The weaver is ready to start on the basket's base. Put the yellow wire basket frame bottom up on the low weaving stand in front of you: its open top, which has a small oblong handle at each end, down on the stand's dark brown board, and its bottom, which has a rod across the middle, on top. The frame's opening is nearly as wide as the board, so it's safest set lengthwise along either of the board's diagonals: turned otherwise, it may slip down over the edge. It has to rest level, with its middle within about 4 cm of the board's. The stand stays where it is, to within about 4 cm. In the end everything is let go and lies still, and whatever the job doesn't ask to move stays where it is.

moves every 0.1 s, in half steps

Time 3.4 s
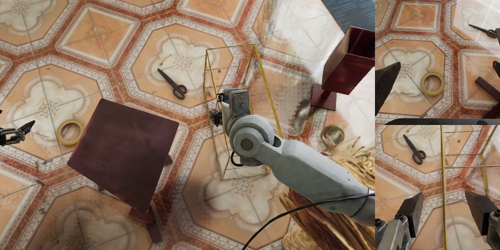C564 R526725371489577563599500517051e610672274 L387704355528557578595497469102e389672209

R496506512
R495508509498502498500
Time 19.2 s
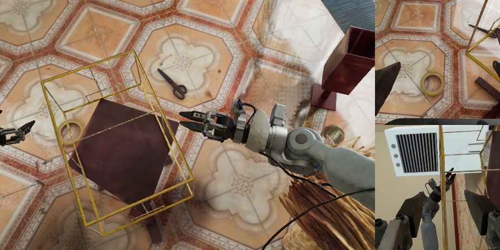C564 R495684343403500525500600501050e630653265 L387704355528557578595497469102e389672209

hold
hold
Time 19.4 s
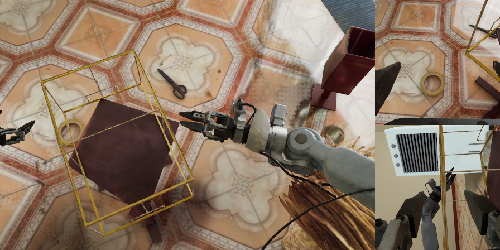C564 R495684343403500525500600501050e630653265 L387704355528557578595497469102e389672209

hold
hold
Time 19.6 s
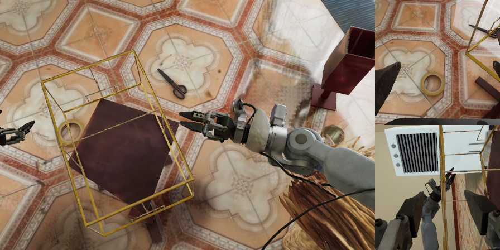C564 R495684343403500525500600501050e630653265 L387704355528557578595497469102e389672209

hold
hold
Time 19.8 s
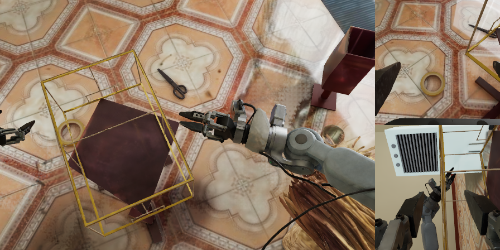C564 R495684342403500525500600501050e630653265 L387704355528557578595497469102e389672209

done
